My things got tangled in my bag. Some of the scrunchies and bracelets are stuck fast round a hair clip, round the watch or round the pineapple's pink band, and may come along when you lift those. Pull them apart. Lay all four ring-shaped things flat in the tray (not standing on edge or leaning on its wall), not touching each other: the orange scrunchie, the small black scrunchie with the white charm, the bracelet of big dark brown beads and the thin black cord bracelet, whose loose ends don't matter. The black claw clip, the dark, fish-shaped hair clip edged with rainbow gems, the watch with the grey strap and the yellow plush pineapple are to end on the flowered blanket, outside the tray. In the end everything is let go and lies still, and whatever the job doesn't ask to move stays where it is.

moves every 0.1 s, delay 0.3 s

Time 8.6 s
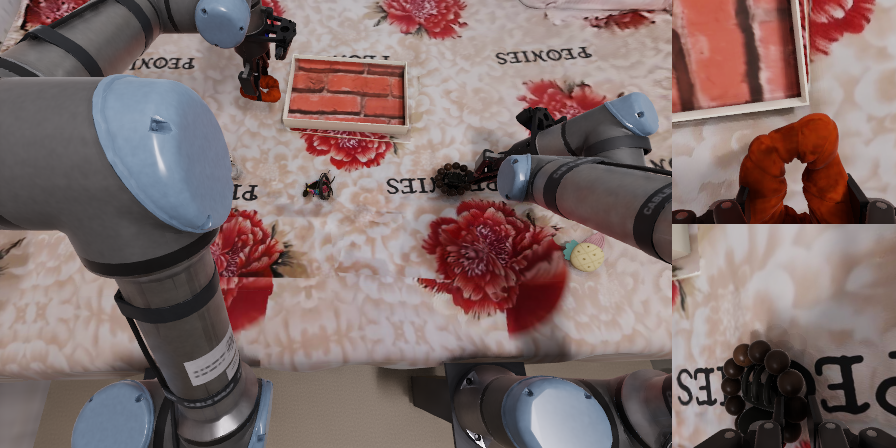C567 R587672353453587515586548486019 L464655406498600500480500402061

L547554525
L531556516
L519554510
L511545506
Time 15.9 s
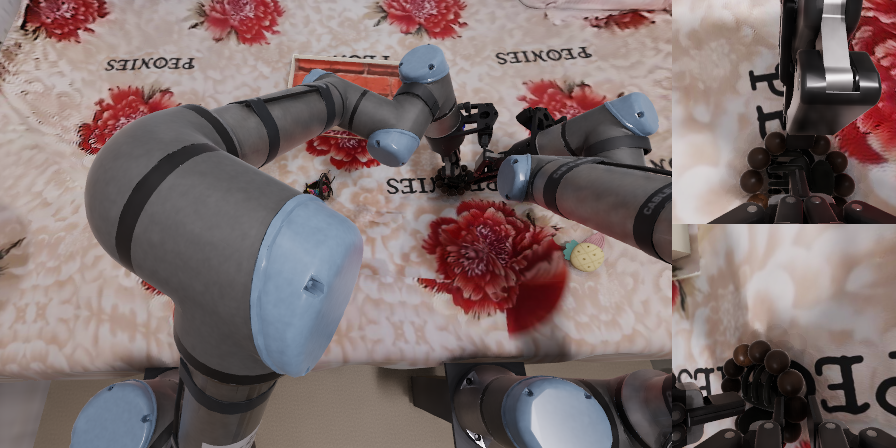C567 R587672353453587515586548486019 L578668354547588491480501402000

R498485500 L501503499
R496478501 L494492501
R495470501 L488480502
R494462508 L470461504
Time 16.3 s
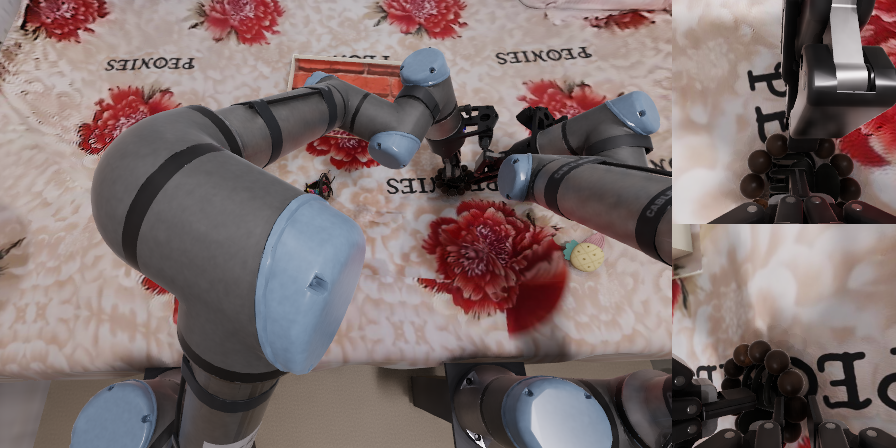C567 R587671352454587514586548485019 L579669354547588491480501402000

R494456515 L453444506499500500500
R495459518 L430454504498499499540
R496464519 L412469501497499499540
R497474514 L399487498496499499540
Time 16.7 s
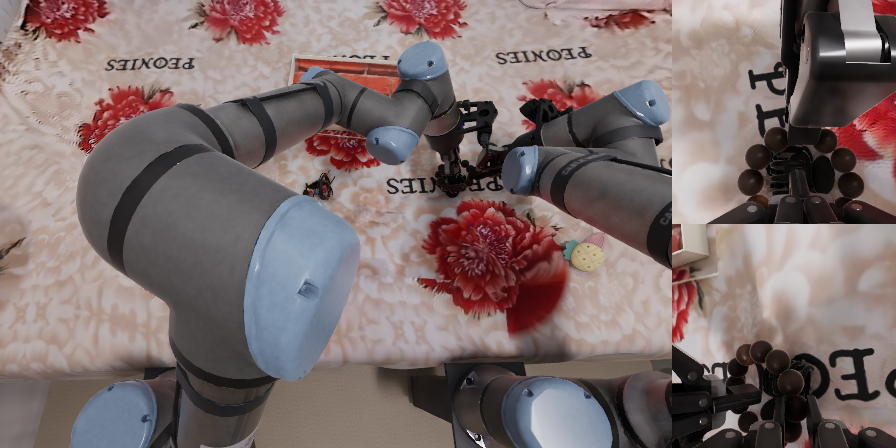C567 R586664353454587514586548485018 L576665354546588491480500402000

R498483510 L392500496496498498540
R499490506 L388507495496498498540
R500494503 L387510494496498498532
R500496502 L386512493496498498518
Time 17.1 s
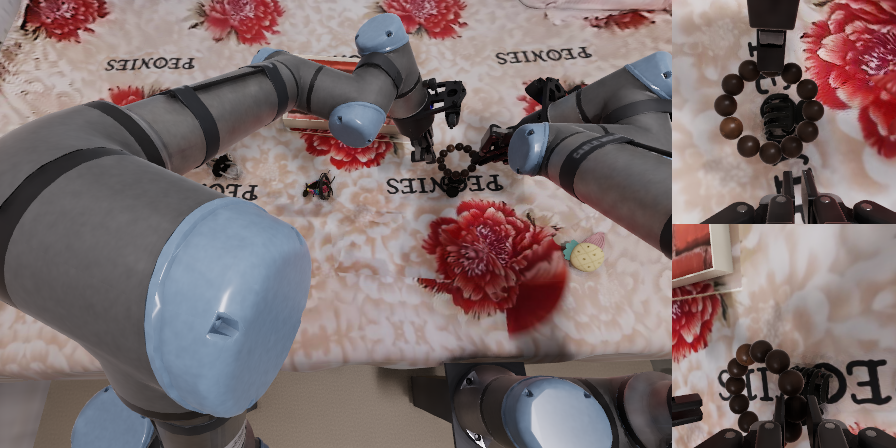C567 R585656357454587514586548485018 L557656355547588489481498402017

R500497501 L386513493496499498518
R500498501 L387513493496499498513
L388513493496499498500
L399512494496499498500
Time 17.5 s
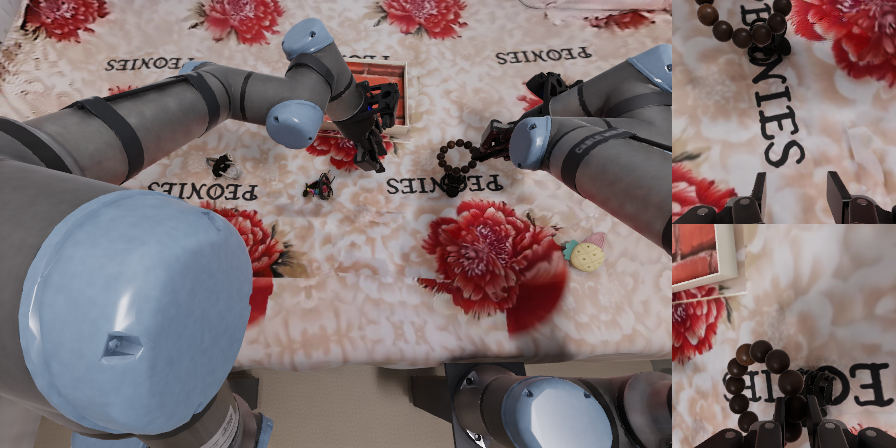C567 R584655358454587514586548485018 L529658354548586487482495402049

L409511494496499498500
L429509495497499499500
L446507496
L465504498
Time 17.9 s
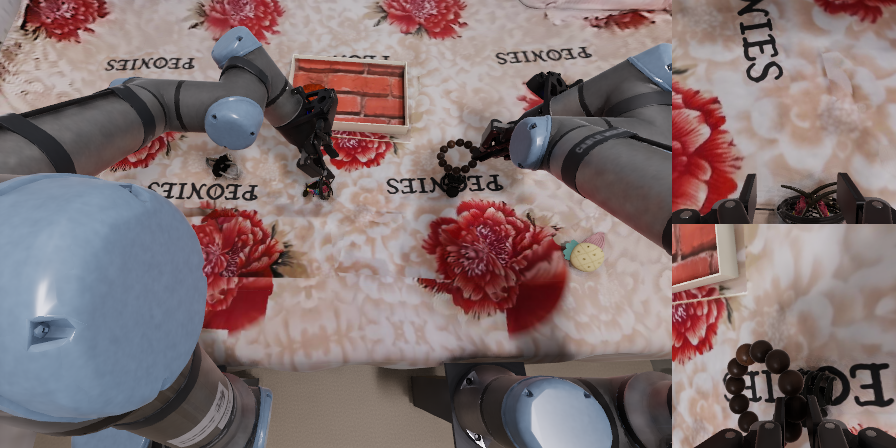C567 R584655358454587514586548485018 L503661353550585485483492402058

L479502499
L489501499
L494501499
L497501500
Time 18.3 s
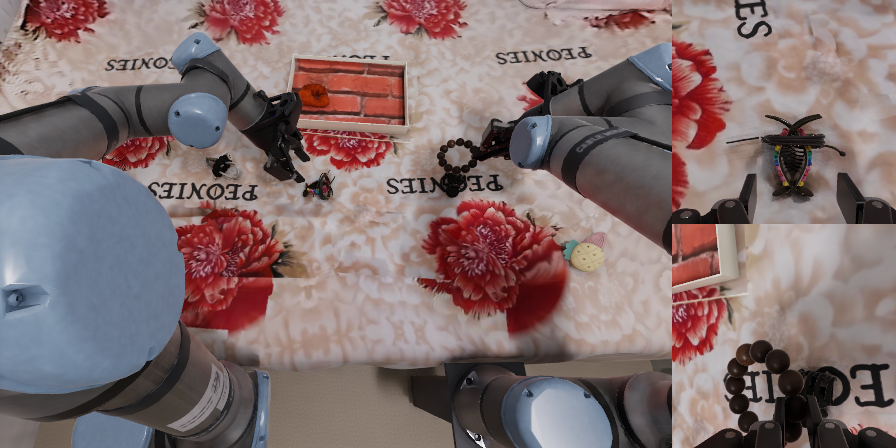C567 R584654358454587514586548486018 L489662352551585483483491402058

hold
hold
hold
R494501510 L502505499502499499500
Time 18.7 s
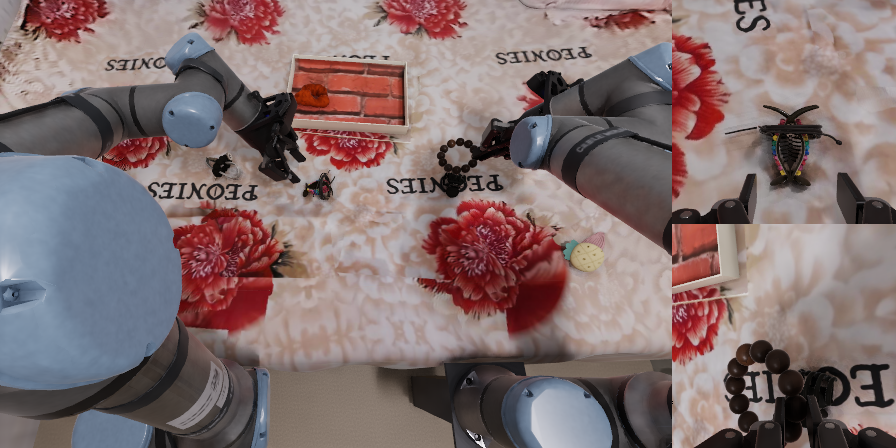C567 R584654358454587515586548486018 L487663352551584483483491402058

R488501521 L504509498504498497500
R475502543 L509517496507496495500
R465504563500500501490 L513523494510494494500
R456505578 L516527494510494494500
R451506588500500502490 L517528494509495495500
R447506593 L517527496506497496500
R446506595500500502490 L517526496504498498500
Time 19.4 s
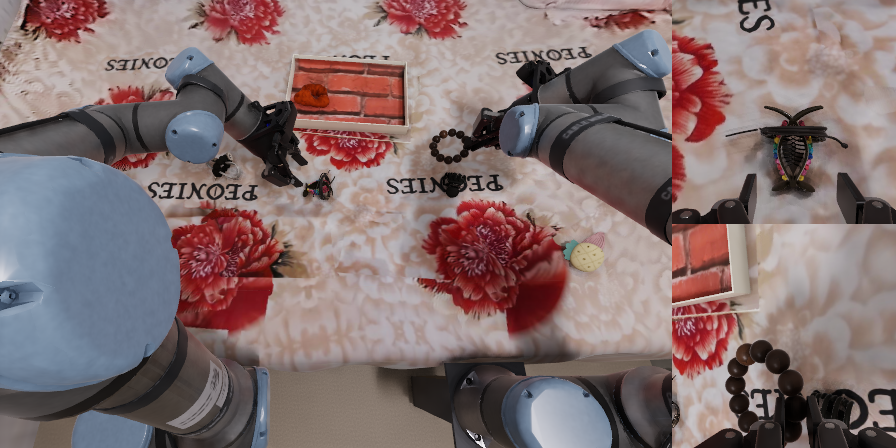C567 R581654365453587515586549486018 L488665351553584488485495401058

R444506596 L516523497
R444507596499500502490 L515521498
R444507597 L512516498
R444507597499500503490 L510513498
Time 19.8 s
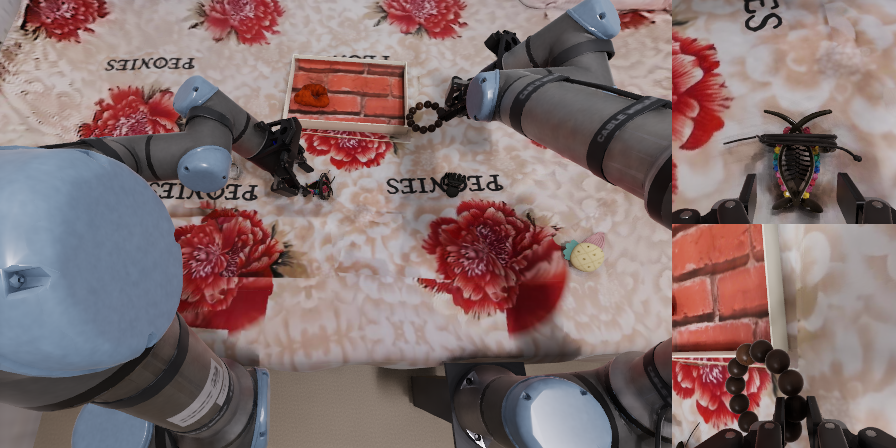C567 R569655386452587515586550486018 L492672350557582496489502401058

R446511593 L507509499
R448515590 L505506499
R458530572 L503504499
R467543556 L502502499
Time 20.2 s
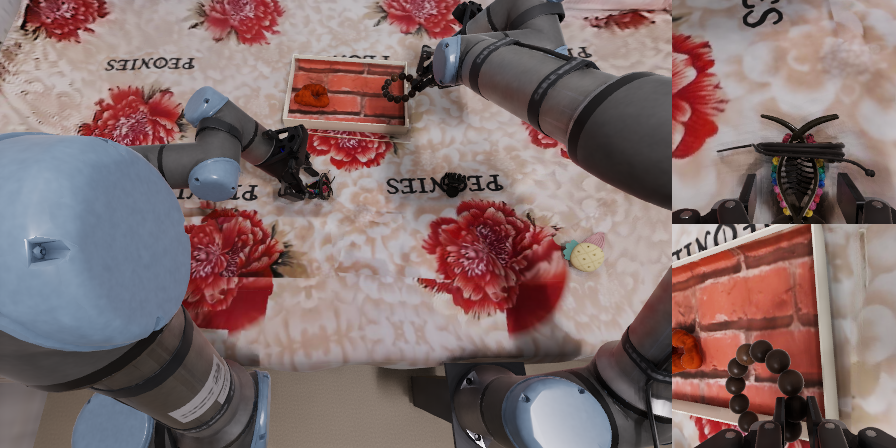C567 R556656410451586515585551486018 L495676350557582497490504401058

R478548537 L502502499
R486549523
R492541513
R496535507
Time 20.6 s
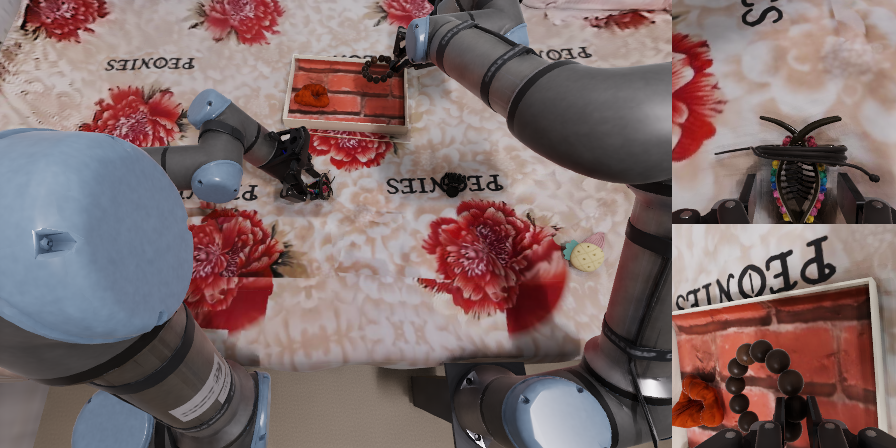C567 R543662431449585514584553486018 L496678350557582497490504401058

R498524503
R499516502
R499510501500500500515 L500500500500500500460
R499507500500500500515 L500500500500500500460
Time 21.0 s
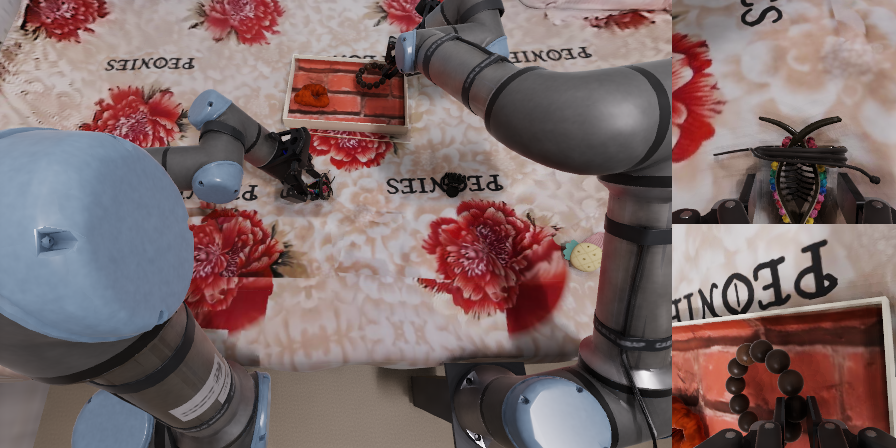C567 R541671435449585514584553486018 L496678349557582497490504401058

R499505500500500500515 L500499500500500500460
R500504499500500500515
R500504499500500500510 L500499500500500500460
R500504499 L499500500500500500460
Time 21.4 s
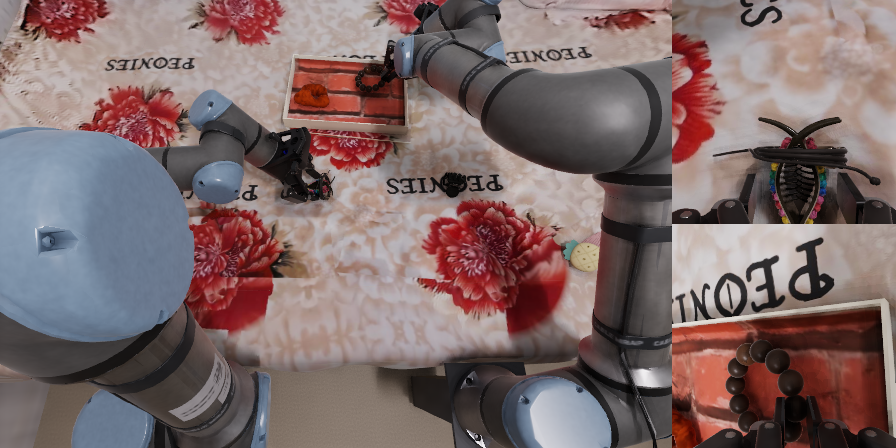C567 R541674436449585514584553486018 L496678349557582497490503401058

R500503499 L499500500500500500460
R500503499 L499500500500500500460
R500503499
R500503499
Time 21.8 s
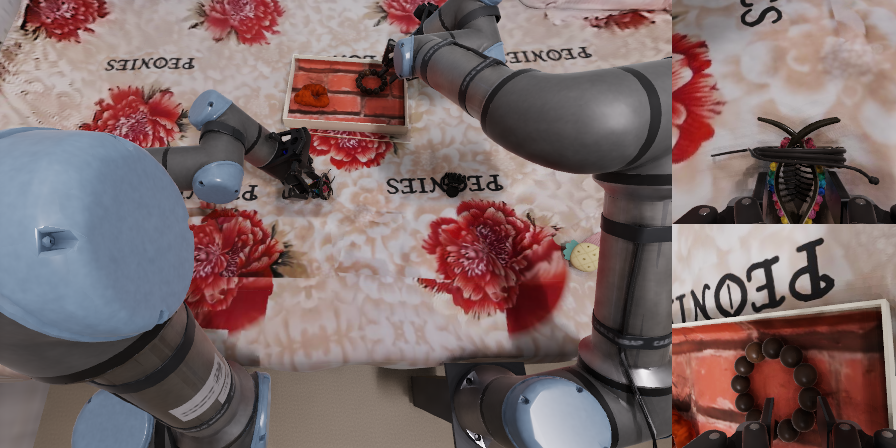C567 R541674436449585515584553486033 L496678349557582497490503401043

R500503499
R500503499
R500502500
hold
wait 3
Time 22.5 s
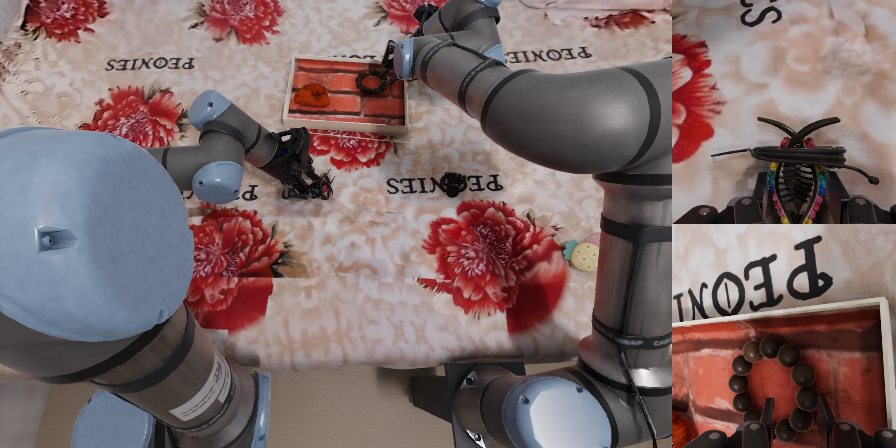C567 R541675435449585514584553486033 L496678349557582497489503401043

hold
R506489499 L500494500
R512479497 L500489500500500499490
R518460485500500501500 L502483501499500495490
R523441475 L503479503499500490490
R507447452500499504483 L504477505499500486490
R489456434500498506483 L505477506499500484490
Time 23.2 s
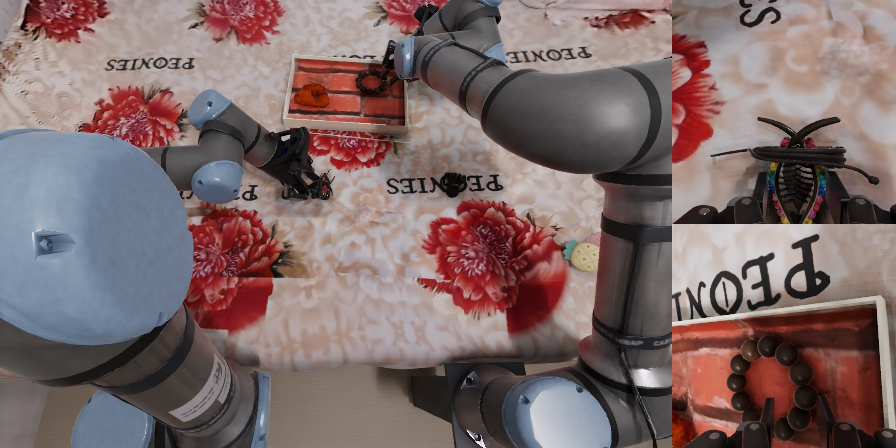C567 R541675435449585514584553486033 L496678349557582496490503401043

R472469419499498507483 L504481506499500485490
R459478411500498508490 L504484505499500487490
R453483406500498508500 L502489504499500491490
R450486404500498508500 L501494503499500495490
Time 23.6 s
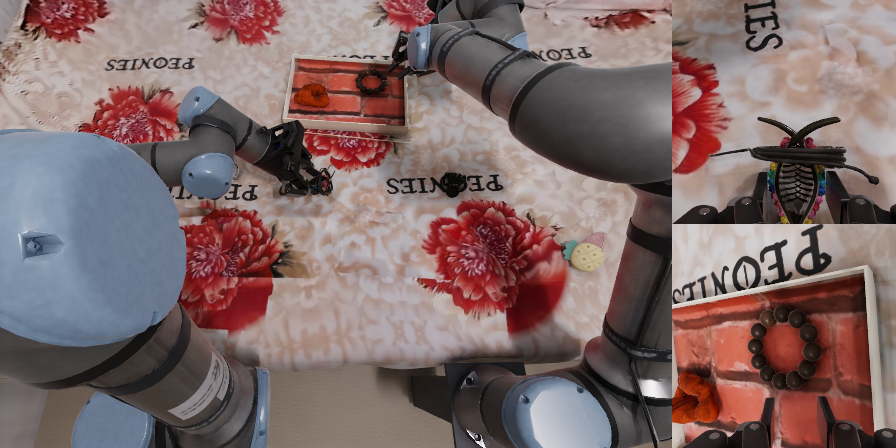C567 R544663428447584514583554486033 L497673349564577495490503401043

R449487403500498508500 L501497502
R448488402500497509500 L501498502
R448488402500497509500
R448489402500497509500
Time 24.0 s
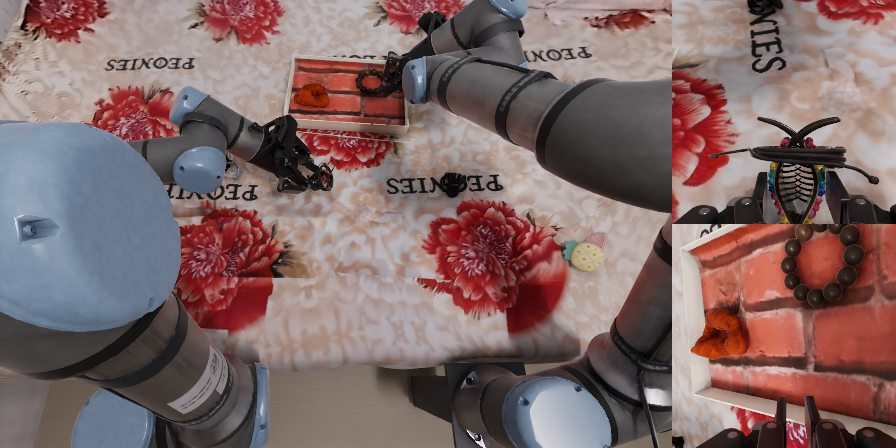C567 R533657404441580512579560487016 L497669350571570495490503401043

R449489404499498509500
R450489405499498508500
R455490415499498507500
R461491424500498507500
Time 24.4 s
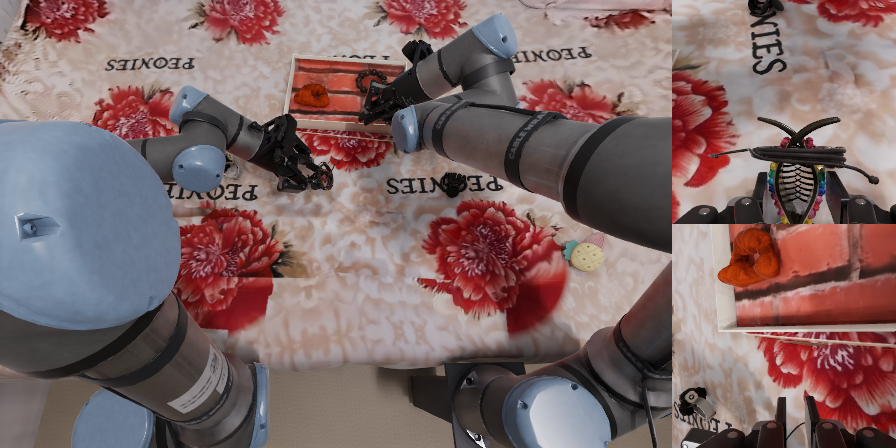C567 R522655383436576511575565489016 L497669351572570495490503401043

R470493441500499505500
R478494455500499504500
R486496471
R492497483
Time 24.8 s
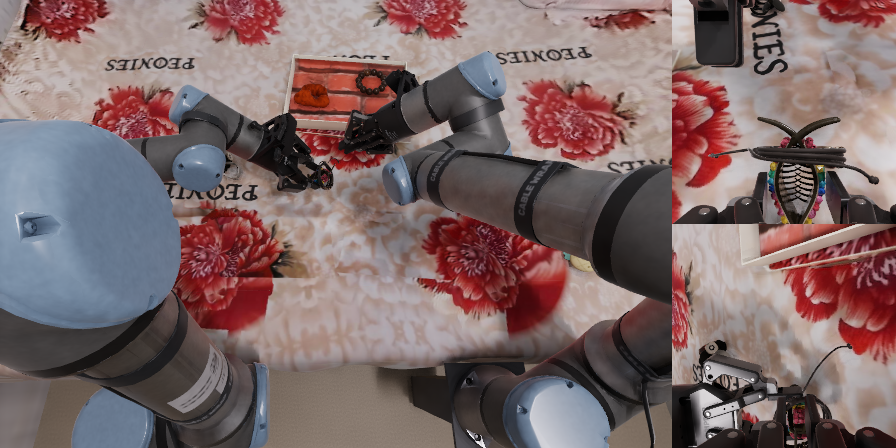C567 R510653362431572509571569489016 L497669351572570495490503401043

R496498491
R498498496
R499498498
hold
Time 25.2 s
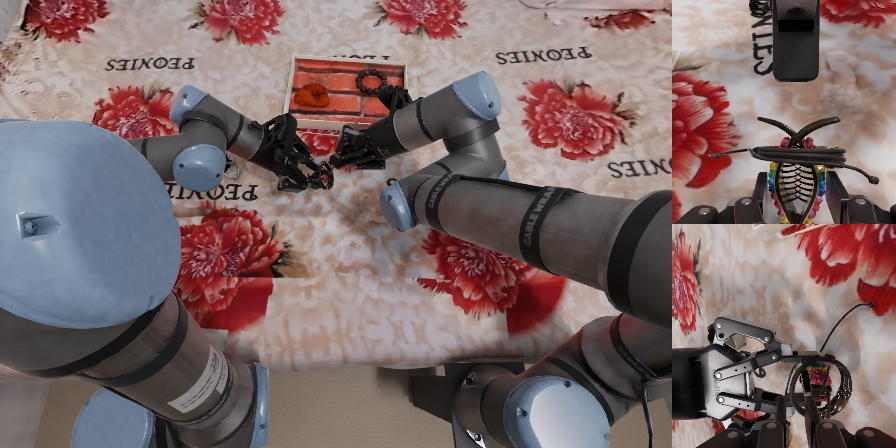C567 R504652351429570508569572490016 L498669351572569495490503401043

hold
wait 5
R494508501500500503500
R487516502501500505500
R480522503500500507500
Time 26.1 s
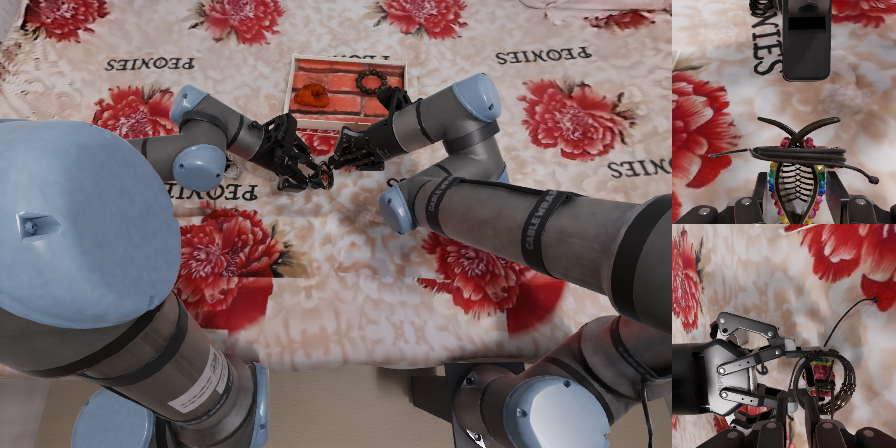C567 R504651351429569509569572490016 L498669351572569495490503401043

R476526503500500507500
R477524502500500505500
R479521502500500503500
R485515501
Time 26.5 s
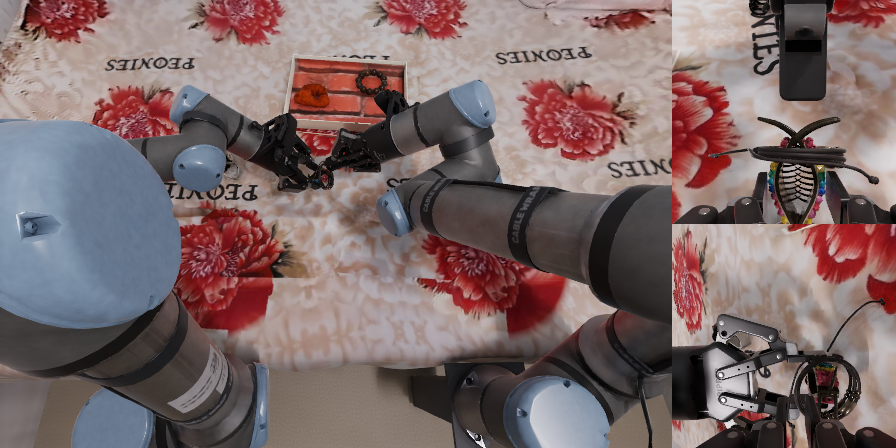C567 R501654351426567509566574490016 L498669351572569495490503401043

R490509501
R494506501500500500484
R497505500499500500484
R498504500499500500484
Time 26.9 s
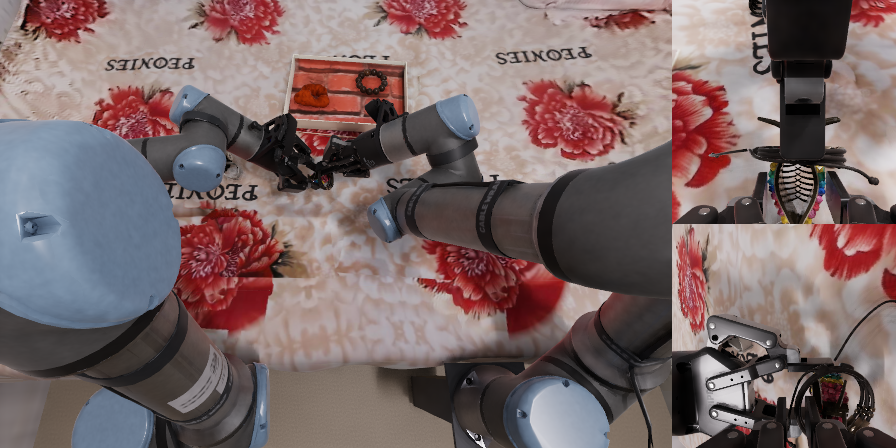C567 R497658352424564509564577490016 L497669351572570494490503401043

R499503500
hold
hold
hold
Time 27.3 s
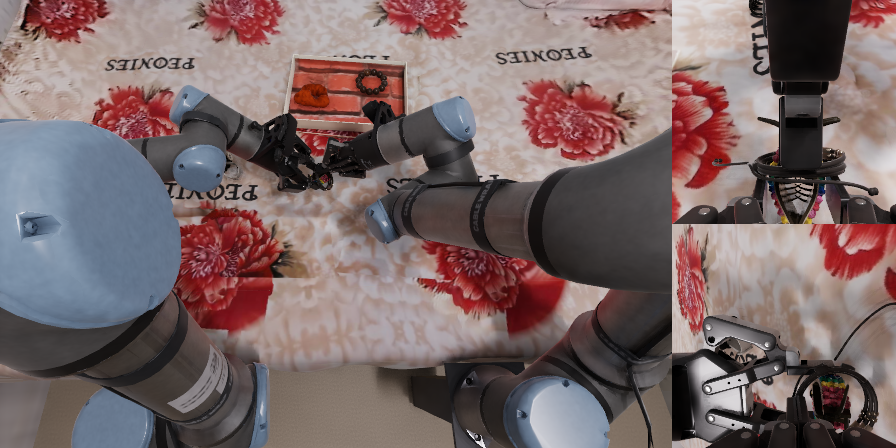C567 R496659352424564509563577490002 L498669351572569495490503401043

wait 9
R506496499500500500514
R511491499500500500506
R518487498501500501514
R522483497501500501514
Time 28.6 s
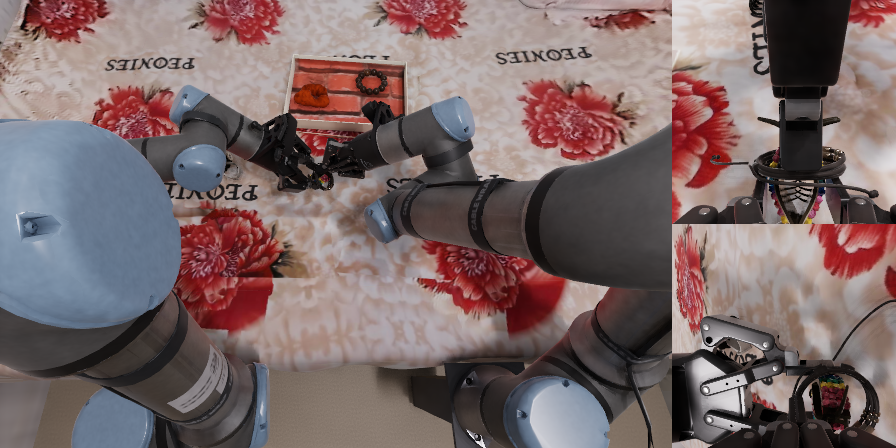C567 R495660352424564509563577490000 L498669351572570495490503401043

R523487497501500502540
R523492496501500503540
R521500497501500503540
R519507497501500504540
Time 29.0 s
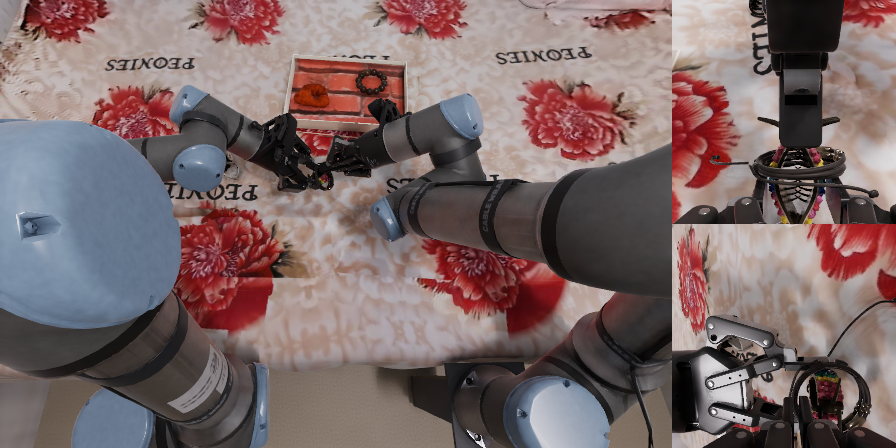C567 R499657352424564509563577490010 L498669351572570495490503401043

R514511498501500504540
R509515498500500503535
R505514498500500502526
R502512499500500501524
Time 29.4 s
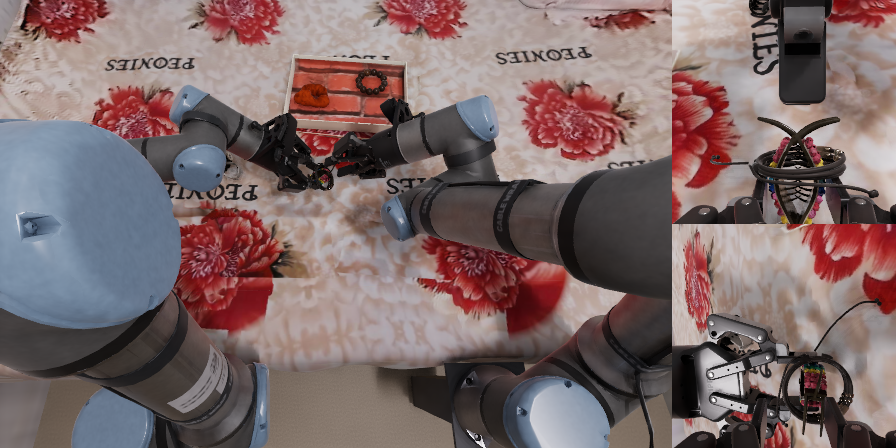C567 R504657351422562509561579491048 L498669351572570495490503401043

R501509499500500501513
R500506499
R500503500
hold
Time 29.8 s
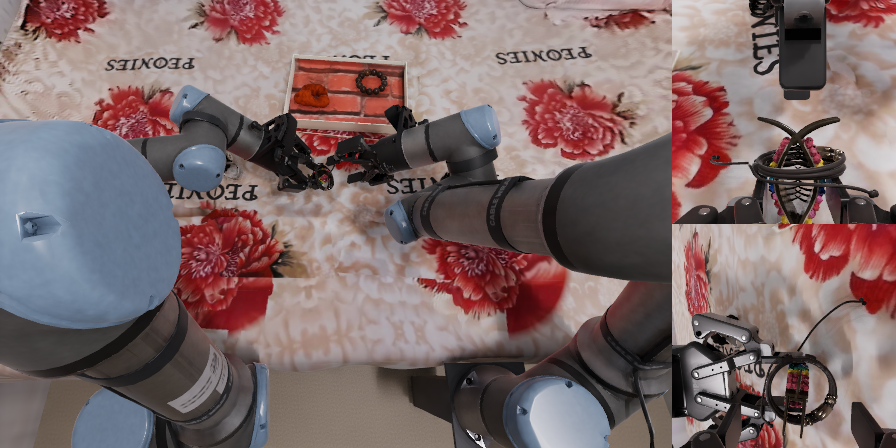C567 R505660351421560509560580491076 L498669351572569495490503401043

hold
hold
hold
R493506501
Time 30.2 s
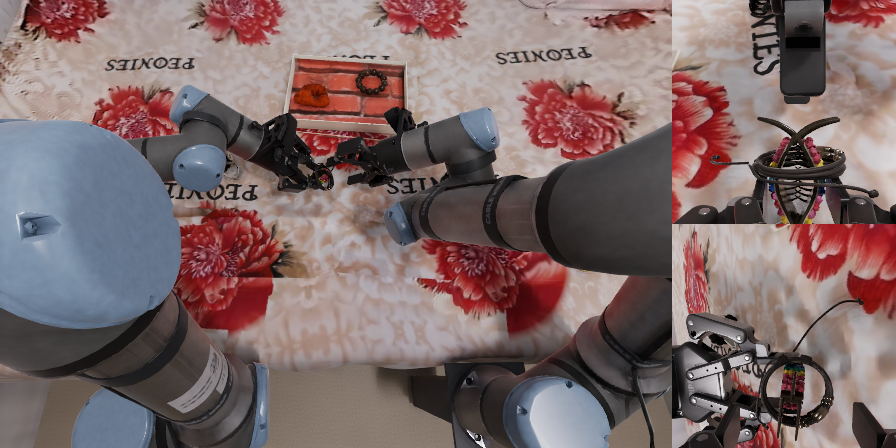C567 R505661350420560509559580491078 L498669351572569495490503401043

R486511501
R480516502
R476518503
R478517503
R480515503
R485510502
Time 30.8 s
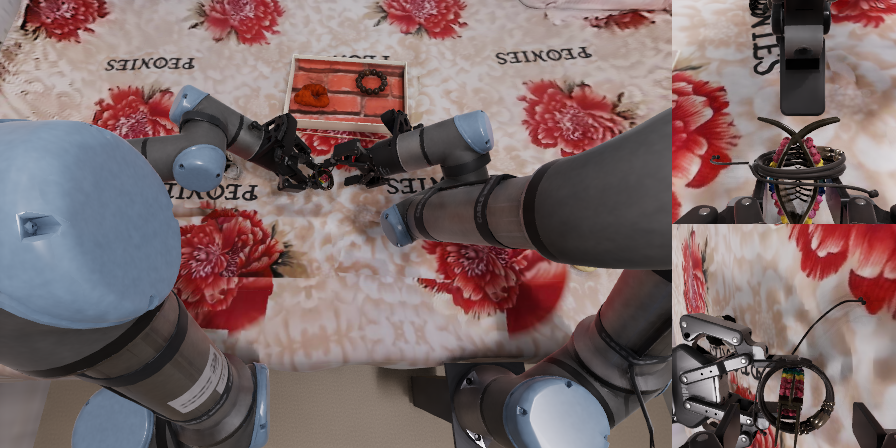C567 R503663351420560509559580490078 L498669351572569495490503401043

R490506501
R494503500500500500460
R497502500500500500460
R498501500500500500460
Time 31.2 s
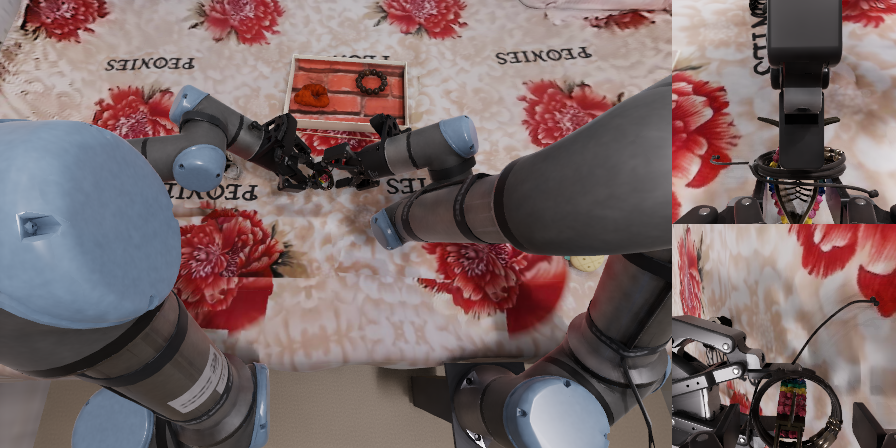C567 R498667351420560509559580491078 L498669351572569495490503401043

hold
R499500500500500500460
R500500500500500500460
R500500500500500500460
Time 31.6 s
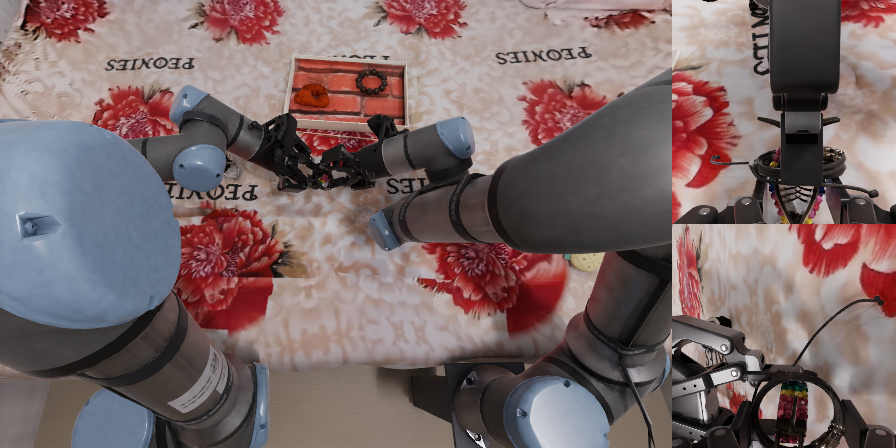C567 R497667351420560509559580490059 L498669351572569495490503401043

R500500500500500500460
hold
hold
hold
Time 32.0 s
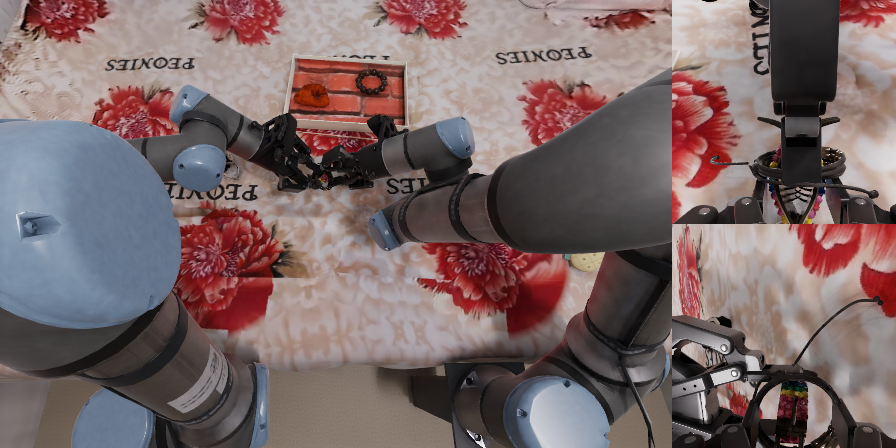C567 R497667351420560509559580490053 L498669351572569495490503401043

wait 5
R501499500 L500501500
R503498500 L500503500
R505496500 L499504501
R507494499 L498505503501501499490
R508492499 L498505505503504499490
R509492499 L498505508506507498490
R508491499 L498505510509510498490
R506492498 L498504512511513497490
R505492498 L499504512514515496490
R504492497 L499503512516518495490
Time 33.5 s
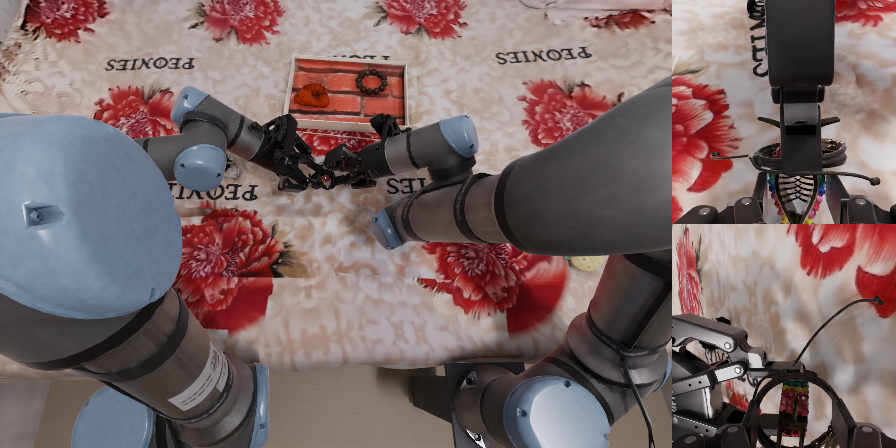C567 R499667352421560510559580490053 L498670351573568494487505401043

R503493497 L500502512518520495490
R503493497 L500501513519522494490
R503493497 L501501513520523494490
R503493497 L501500513521524494490
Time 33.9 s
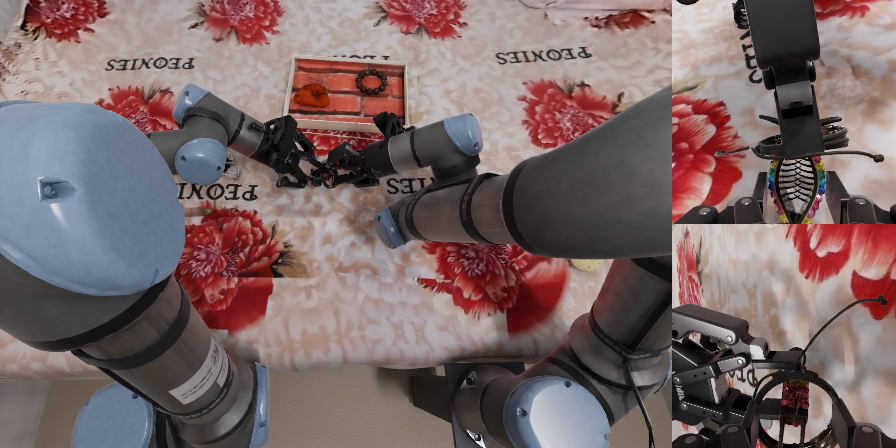C567 R500666352421560510560580490053 L498670353574567492477514404043

R502494497 L500501510516518495490
R501495497 L500501507511512497490
R500496497 L499501505506507498490
R500497498 L499502503503503500490
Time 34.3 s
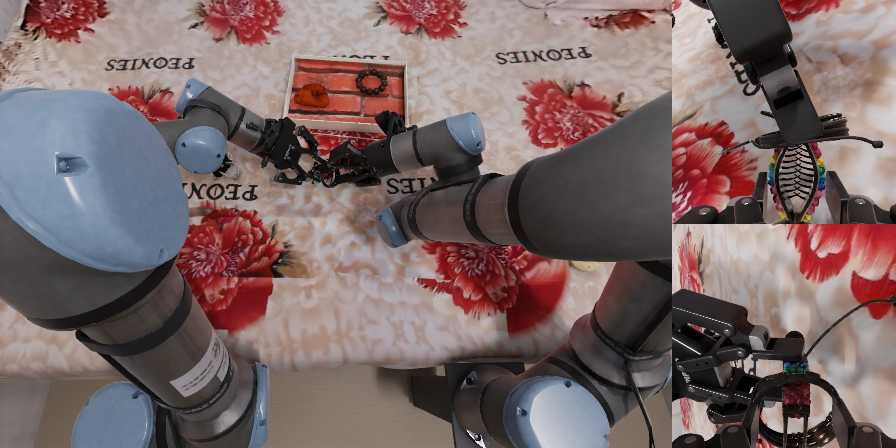C567 R501665352421560510559580490053 L499670356576564489460533415043

R500497498 L499502502
R500497498 L498502502
R500497498 L498502502
R500497498 L498502502
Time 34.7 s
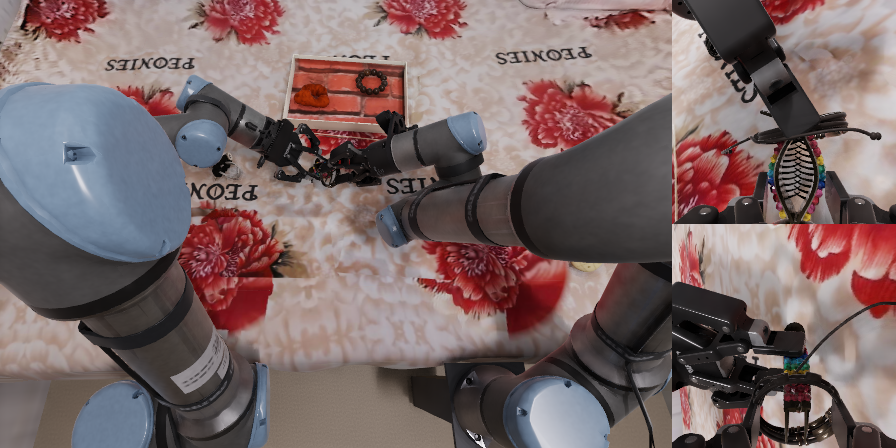C567 R501664352421560510559580490053 L499670357577563487454540420043

R498500501 L499501501
R497504504 L500500500
R494507507
R492510510
R492511511
R492511511 L502499499
R494508508500501499515
R496505505500501499515
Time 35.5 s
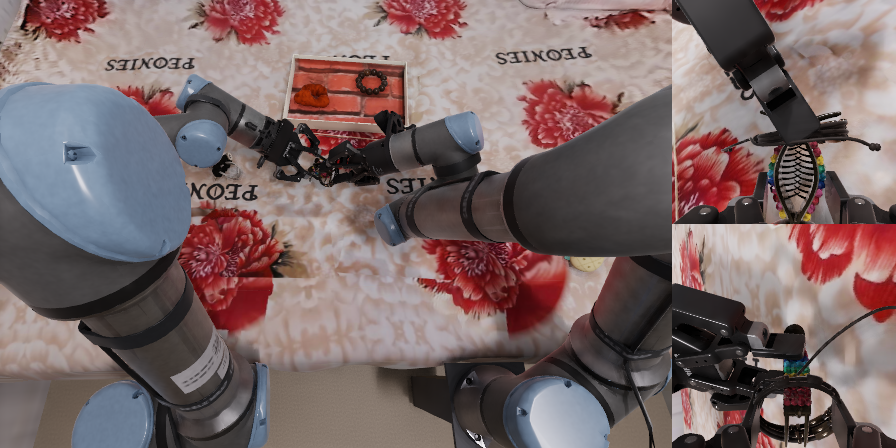C567 R501665352420560509559580490053 L499670357576564487454540421043

R498503503500500499515
R499501501500500500515
R500501500500500500514
hold
